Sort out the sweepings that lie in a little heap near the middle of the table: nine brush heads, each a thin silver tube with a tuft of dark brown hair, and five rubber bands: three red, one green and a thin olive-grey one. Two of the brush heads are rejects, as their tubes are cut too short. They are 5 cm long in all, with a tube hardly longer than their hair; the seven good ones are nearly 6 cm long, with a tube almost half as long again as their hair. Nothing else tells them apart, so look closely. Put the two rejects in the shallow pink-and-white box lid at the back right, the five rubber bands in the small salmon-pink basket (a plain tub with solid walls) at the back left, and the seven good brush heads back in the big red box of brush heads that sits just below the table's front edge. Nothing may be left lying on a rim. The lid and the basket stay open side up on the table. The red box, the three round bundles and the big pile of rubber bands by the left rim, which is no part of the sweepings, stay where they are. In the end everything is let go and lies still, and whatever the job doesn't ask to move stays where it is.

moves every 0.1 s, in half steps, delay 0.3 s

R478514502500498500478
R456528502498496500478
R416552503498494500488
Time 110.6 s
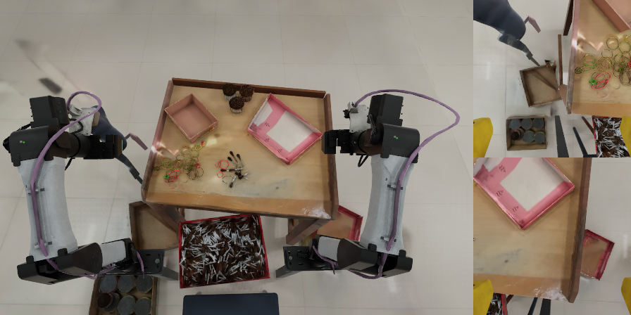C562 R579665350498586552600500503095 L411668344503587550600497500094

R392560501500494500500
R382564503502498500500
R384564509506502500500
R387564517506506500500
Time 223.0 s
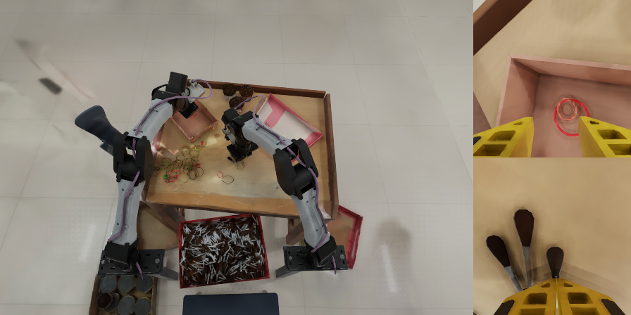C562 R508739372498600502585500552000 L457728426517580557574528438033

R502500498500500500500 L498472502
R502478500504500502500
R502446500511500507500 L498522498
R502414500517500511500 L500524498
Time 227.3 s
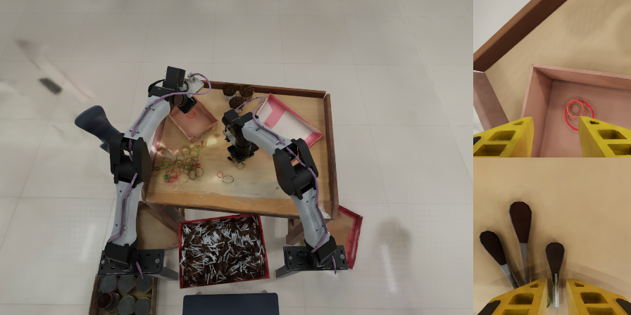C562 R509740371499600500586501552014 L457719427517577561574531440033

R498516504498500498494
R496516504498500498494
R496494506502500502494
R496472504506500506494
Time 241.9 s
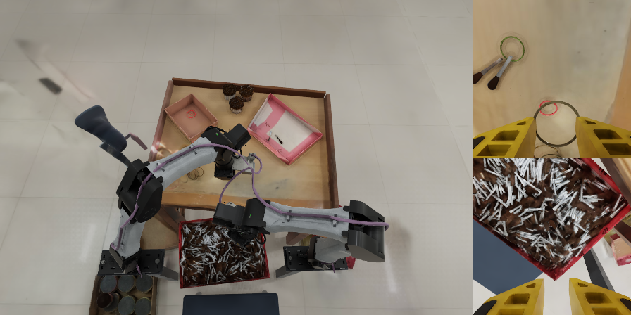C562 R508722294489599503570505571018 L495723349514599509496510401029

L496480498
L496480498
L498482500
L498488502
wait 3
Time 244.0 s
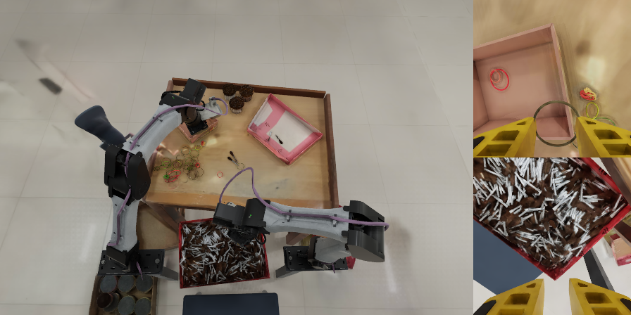C562 R508722294489599503570505571018 L468713396516590540550528418029

L472610601518476478500
L492612571515486485500
L507588544511496489500
L511566535511498491500
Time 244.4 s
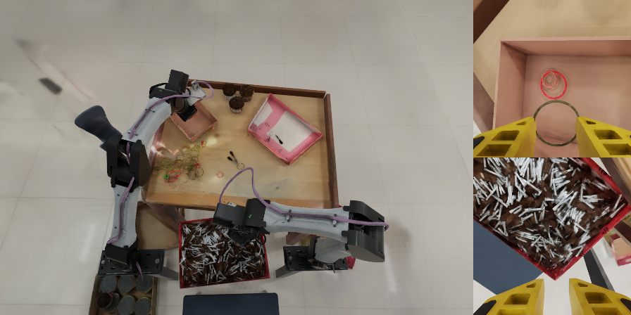C562 R508722294489599503570505571018 L457722417514584552569529434029

L512542529509500493500
L510530525508500495500
L508528519506500496500
L507530517
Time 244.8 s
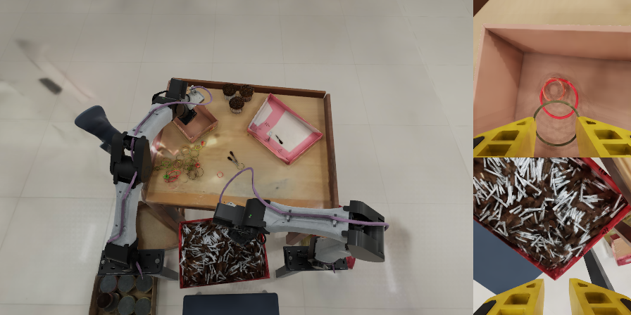C562 R508722294489599503570505571018 L456732421515583554573528437029

L507532515
L507534513
L505532510
L502520506
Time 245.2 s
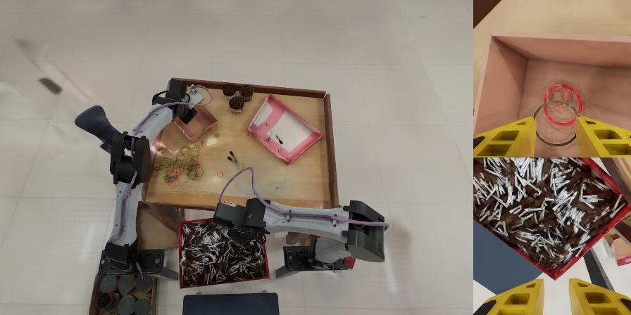C562 R508722294489599503570505571018 L456732422516581557573529438029

L502504504
L500496502
L500496500
hold
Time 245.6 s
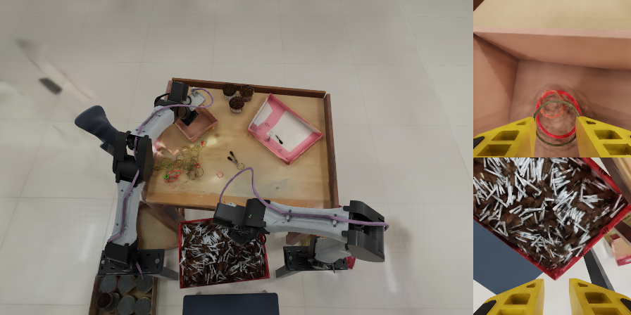C562 R508722294489599503570505571018 L457737424517581557574528438029

hold
hold
L500496498
L500496500
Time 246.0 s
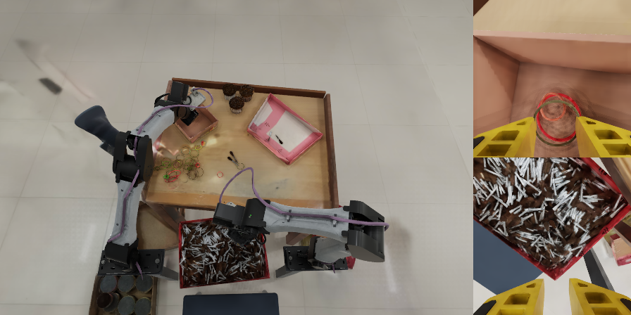C562 R508722294489599503570505571018 L457737424517580557574528439029

L500496500
L498496500
L500496500500500500514
L500496500500500500512
L500496500500500500508
L500496500
L500496500
L500496500
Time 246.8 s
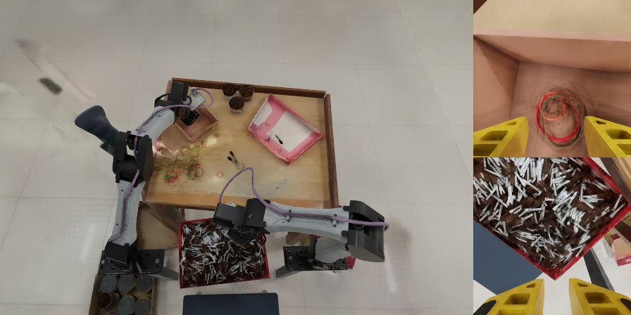C562 R508722294489599503570505571018 L457737424517580557574528439041

L498470500
L500444500
L509396485498500500500
L518354472496500500500
L536364425486498501500
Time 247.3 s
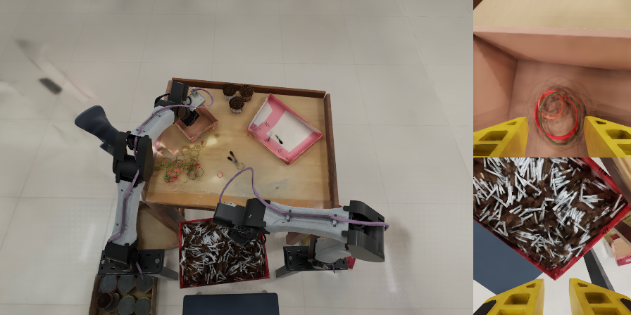C562 R508722294489599503570505571018 L457737423517581556574527438041

L553382385478496502500
L568432348468496505500
L571480334462494507500
L561526331459492509500
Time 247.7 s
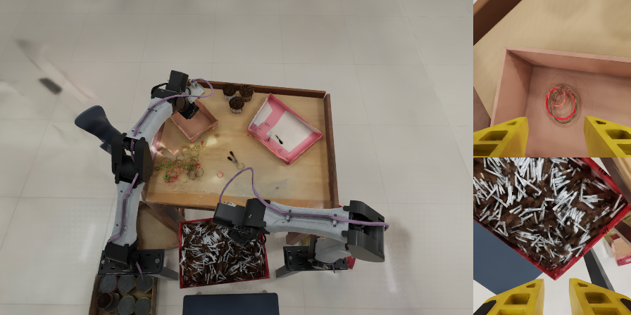C562 R508722294489599503570505571018 L459721420517583553574525438041

L549546340459490509500
L544546348463488509500
L547536356467486509500
L551532359471486508500
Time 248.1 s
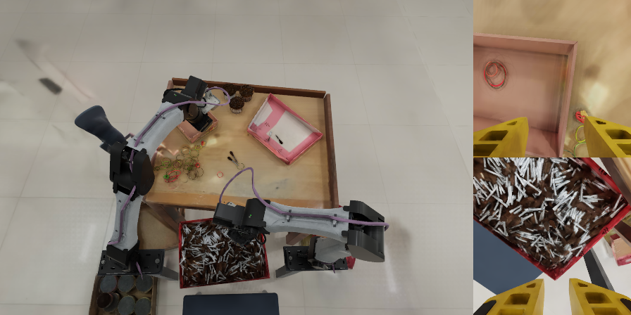C562 R508722294489599503570505571018 L474716395517591538573514433041

L553534361470486506500
L542532378474488506500
L532530399478488506500
L518516430484490503500
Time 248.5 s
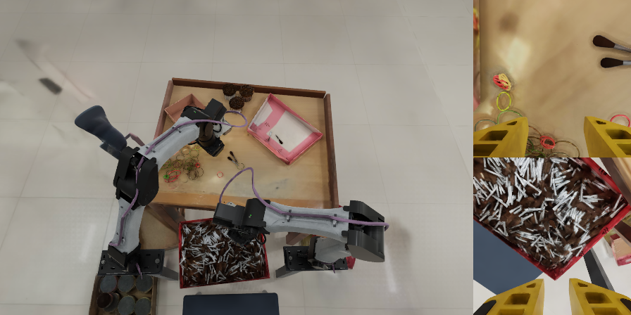C562 R508722294489599503570505571018 L484725371512597519574504433041

L510506451490492503500
L498498472494494502500
L492494481496496502500
L491492487
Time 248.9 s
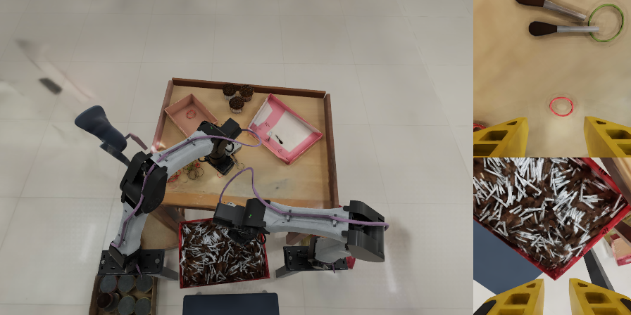C562 R508722294489599503570505571018 L491731356509599509576499435041

L491490489
L491490489
L491490489
L493490491
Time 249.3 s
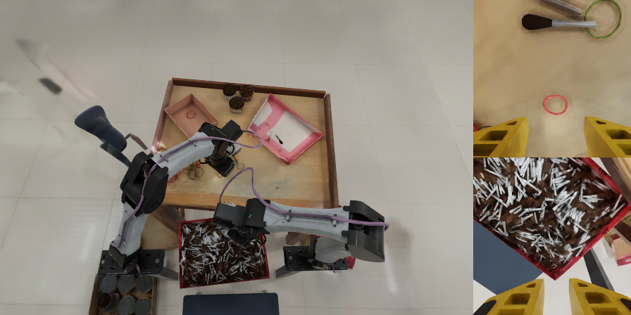C562 R508722294489599503570505571018 L492731355509599508578498437041

L496492494
L498496496
hold
hold
